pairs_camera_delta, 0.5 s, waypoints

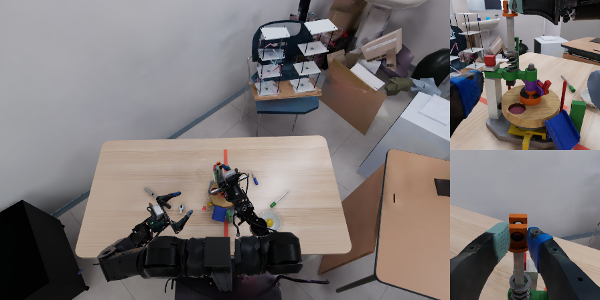R -18 67 1069, -43 -74 51, 90 -38 20, 16. L -156 204 1052, 81 -58 11, 56 70 -44, 83. Camera 1224, -2 -52 -86

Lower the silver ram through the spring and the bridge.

R: position x=+1 y=+5 z=+8 rotation rx=-0.6 ry=+0.1 rz=-0.2 grip=-16 | L: position x=+0 y=+0 z=+0 rotation rx=+0.1 ry=-0.2 rz=+0.1 grip=+1
